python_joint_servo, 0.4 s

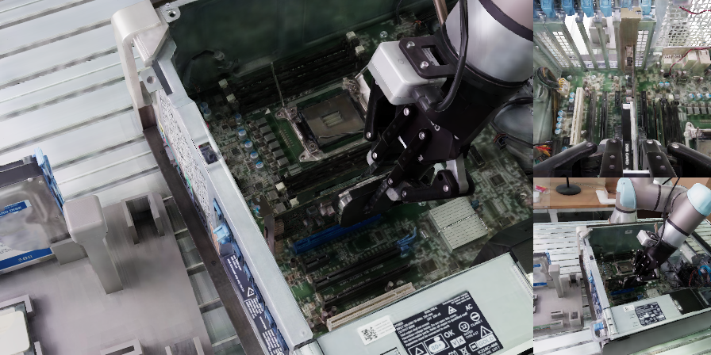R joints 73 -81 130 -150 -114 -110, 454 -111 98, 4 -45 -89, -100 -2 -4, 16. Camera 746 -337 765, -45 19 -88, 38 92 0
arm.servo_j([1.281, -1.413, 2.264, -2.615, -1.995, -1.912])
arm.gripper.move(0.016)

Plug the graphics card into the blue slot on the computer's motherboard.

arm.servo_j([1.269, -1.405, 2.265, -2.628, -1.993, -1.923])
arm.gripper.move(0.000)
